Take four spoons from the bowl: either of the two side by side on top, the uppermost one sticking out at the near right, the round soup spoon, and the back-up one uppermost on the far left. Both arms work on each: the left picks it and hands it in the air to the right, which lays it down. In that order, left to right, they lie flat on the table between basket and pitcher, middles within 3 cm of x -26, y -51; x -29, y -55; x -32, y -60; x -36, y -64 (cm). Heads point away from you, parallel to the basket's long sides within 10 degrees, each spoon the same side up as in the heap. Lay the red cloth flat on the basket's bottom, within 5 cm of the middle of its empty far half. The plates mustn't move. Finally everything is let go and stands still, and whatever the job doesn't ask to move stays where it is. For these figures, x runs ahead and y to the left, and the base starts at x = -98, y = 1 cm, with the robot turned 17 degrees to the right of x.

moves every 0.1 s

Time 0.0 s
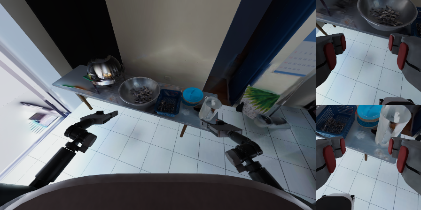C551 R599687361501569573600498500106e602622226 L392686381498568574600503499106e389620245 E500550

B505502497
R498497503 B509504495
R497497503 B514506494
R498498502 B517507493
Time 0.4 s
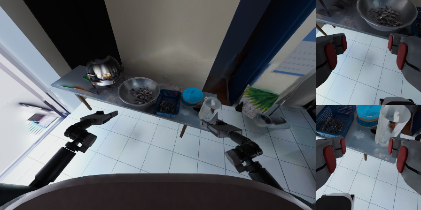C551 R599688361501569572600498500106e602622226 L392686382498568573600504499105e388620246 E500550

R499498502 B517508493
R499498502 B517508493
R499499501 B517508493
B517508493
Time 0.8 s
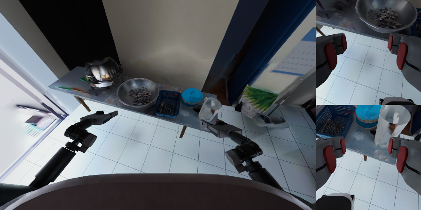C551 R600690359502569572600498498106e601625224 L393689382499568573600503498105e388623246 E500550

B518508493
B518508493
B518508492
B518508492
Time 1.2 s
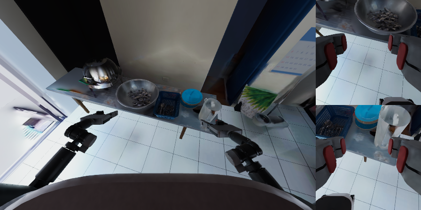C551 R607694362502569572600498499106e609629227 L400692384499568573600503498105e396626248 E500550

B517508493
B517508493
B517508493
B517508493
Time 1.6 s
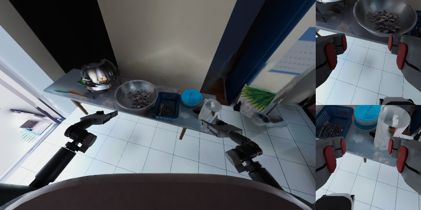C550 R601688362502569572600498499106e603622227 L394686384499568573600503498105e390620248 E500550

B517508492
B517508492
B518508492
B518508493
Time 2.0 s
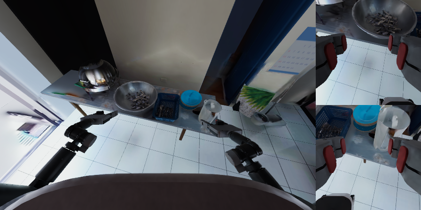C551 R601687363502569572600498499106e603621228 L394685385499568573600503499105e390619248 E500550

B518508493
B517508493
B517508493
B517508492
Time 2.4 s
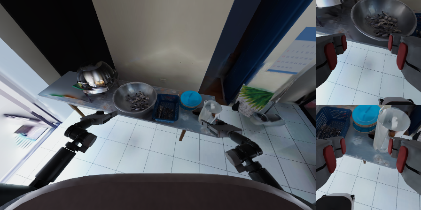C550 R605688362501569572600498500106e607623227 L398687382498568573600503499105e394621246 E500550

B517508493
B518508493
B518508492
B518508492
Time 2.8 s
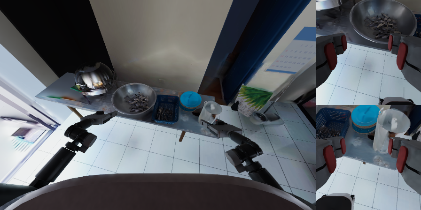C551 R604690363502569572600498499106e606625228 L397688385499568573600503499105e393622249 E500550

B517508492
B517508493
B517508493
B517508493
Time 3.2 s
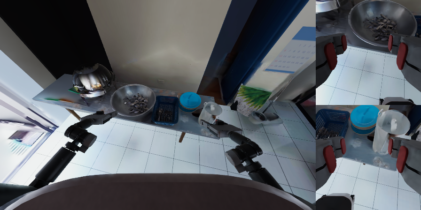C551 R604691362502569572600498499106e606625227 L397689383499568573600503499105e393623247 E500550

B517508493
B517508493
B517508493
B517508492
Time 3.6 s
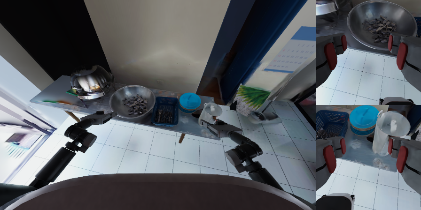C551 R603686363501569572600498500106e607621228 L396685382498568573600503500105e394619246 E500550

B518508492
B518508492
B518508492
B517508493
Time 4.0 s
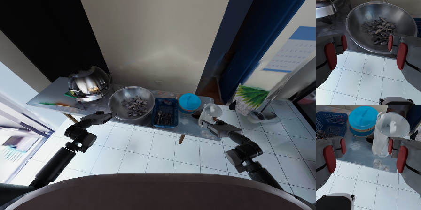C550 R609686366502569572600498499106e610621231 L402685389499568573600503498105e397619253 E500550

B517508493
B517508493
B517508493
B518508493
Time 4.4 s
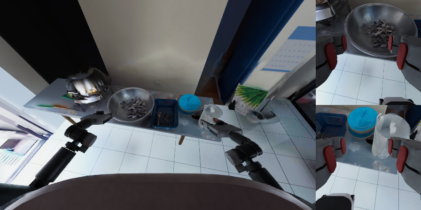C551 R606691359502569572600498499106e608626224 L399690381499568573600503498105e395624245 E500550

B518508492
B518508492
B517508493
B517508492
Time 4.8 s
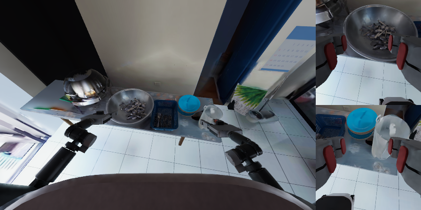C551 R605690361502569572600498499106e607624226 L398688383499568573600503498105e393622247 E500550

B517508493
B517508493
B517508492
B517508493
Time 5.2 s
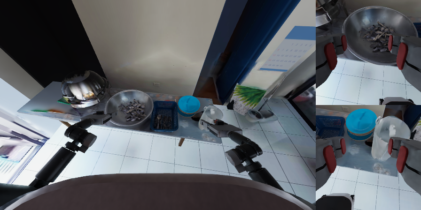C550 R601685361503569572600498498106e601620226 L394684385500568573600503497105e388618249 E500550

B517508493
B517508492
B517508492
B517508492
